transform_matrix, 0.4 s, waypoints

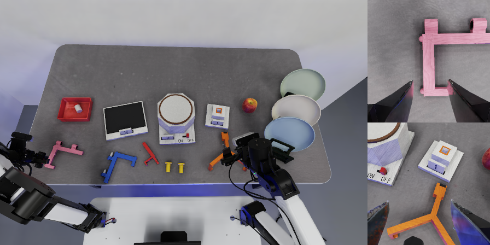R 243 -217 208, 67 23 -70, 33 -94 0, 68. L 235 540 74, 30 -6 -95, -22 -97 -1, 39. Camera -1 -6 942, 41 -4 -91, -2 -100 3
right matrix: 0.664 0.331 0.671 0.243 0.236 -0.944 0.232 -0.217 0.710 0.004 -0.704 0.208; gripper: 0.068
left matrix: 0.927 -0.225 0.300 0.235 -0.216 -0.974 -0.063 0.540 0.307 -0.006 -0.952 0.074; gripper: 0.039

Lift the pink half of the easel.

right matrix: 0.663 0.331 0.672 0.243 0.235 -0.944 0.233 -0.217 0.711 0.003 -0.703 0.209; gripper: 0.069
left matrix: 0.927 -0.224 0.301 0.256 -0.215 -0.975 -0.064 0.537 0.308 -0.005 -0.951 0.012; gripper: 0.038
